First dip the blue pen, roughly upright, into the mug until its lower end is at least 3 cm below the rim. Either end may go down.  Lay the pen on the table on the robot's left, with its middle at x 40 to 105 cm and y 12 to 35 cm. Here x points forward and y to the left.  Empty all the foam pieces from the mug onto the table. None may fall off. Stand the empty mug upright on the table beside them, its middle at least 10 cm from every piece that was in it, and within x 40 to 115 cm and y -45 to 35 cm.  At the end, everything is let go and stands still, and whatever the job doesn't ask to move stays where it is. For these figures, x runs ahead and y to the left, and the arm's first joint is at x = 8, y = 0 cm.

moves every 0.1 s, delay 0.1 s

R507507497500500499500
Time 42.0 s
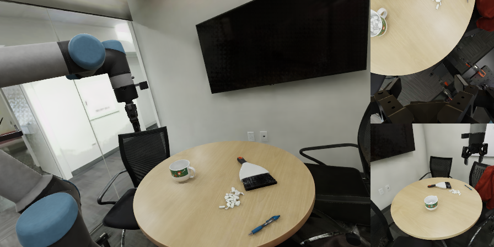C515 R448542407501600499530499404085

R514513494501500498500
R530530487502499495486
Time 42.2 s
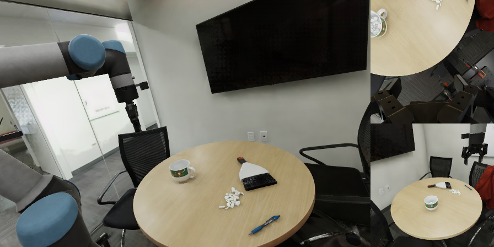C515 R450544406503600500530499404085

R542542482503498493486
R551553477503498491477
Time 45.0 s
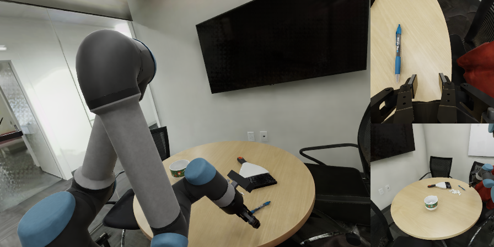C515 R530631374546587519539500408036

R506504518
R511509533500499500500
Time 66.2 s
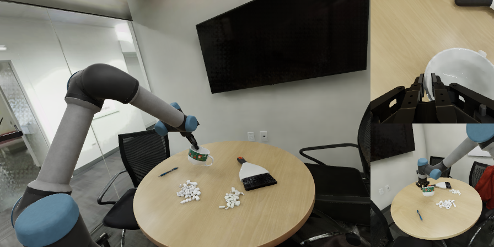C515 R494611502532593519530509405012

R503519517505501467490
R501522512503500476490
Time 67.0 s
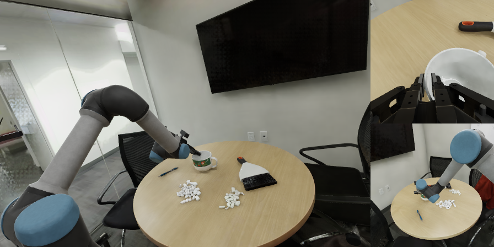C515 R495623508566571524532502405011

R501498501501500499530
R501498501500500499530
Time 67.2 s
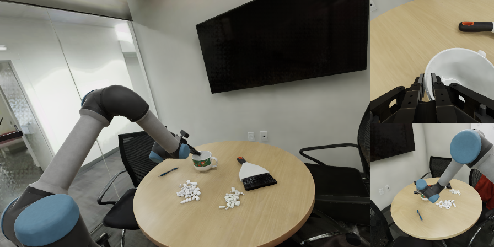C515 R495623508566571524532502405018

R500499500500500500518
R500499500500500500505
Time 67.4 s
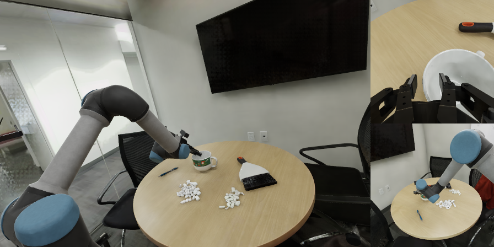C515 R495623508566571524532502405039

hold
R500498501
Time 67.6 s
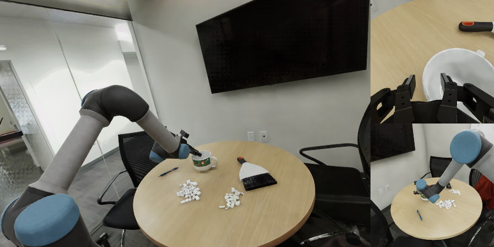C515 R495623508566571524532502405042

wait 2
R495491498
R489483496
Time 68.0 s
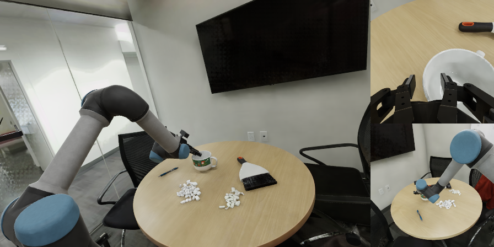C515 R495623508566571524532502405042

R473469491500500500526
R461461488500500500526
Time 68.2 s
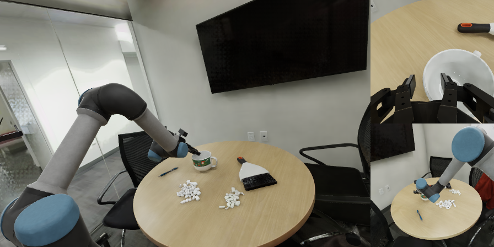C515 R491618507566571524532502405045

R462464488500500500540
R471474491500500500527
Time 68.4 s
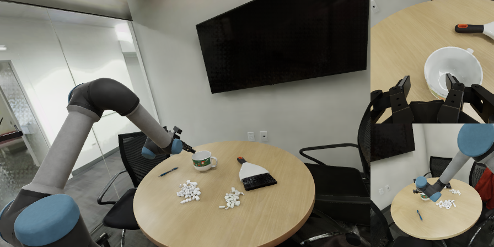C515 R485612505566571524532502405064

R486488495500500500515
R493494497
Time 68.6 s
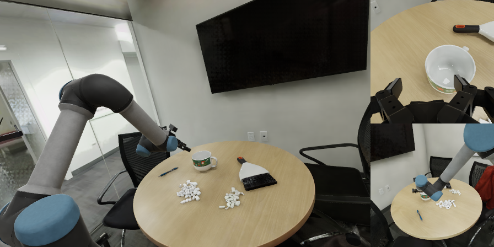C515 R480608504566571524532502405083

R499499499
hold
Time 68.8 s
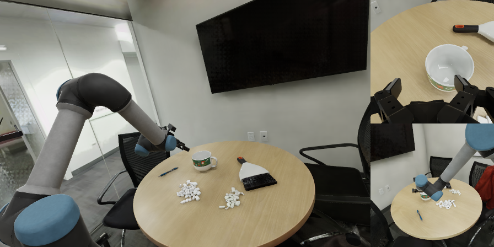C515 R479608503566571524532502405085

hold
hold
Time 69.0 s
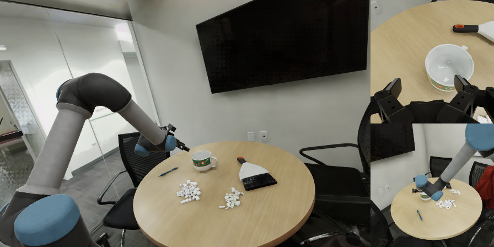C515 R479608503566571524532502405085

hold
hold
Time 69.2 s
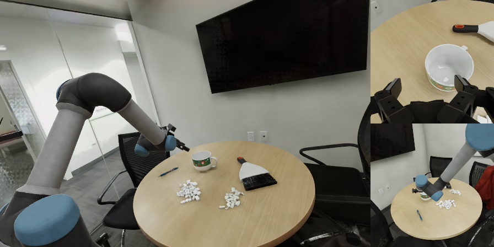C515 R479608503566571524532502405085

hold
hold
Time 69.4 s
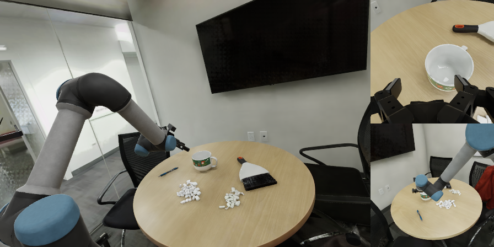C515 R479608503566571524532502405085

hold
hold
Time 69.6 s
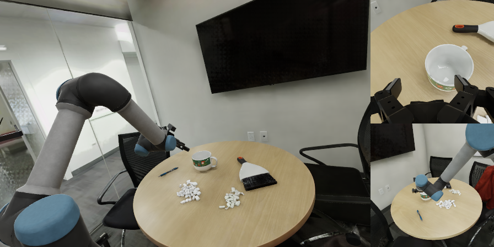C515 R479608503566571524532502405085

hold
hold
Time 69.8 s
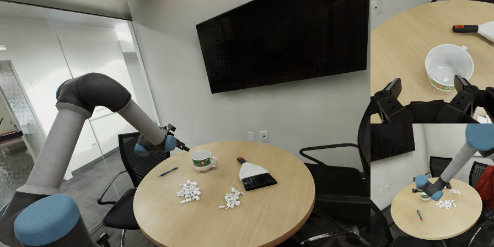C515 R479608503566571524532502405085

done
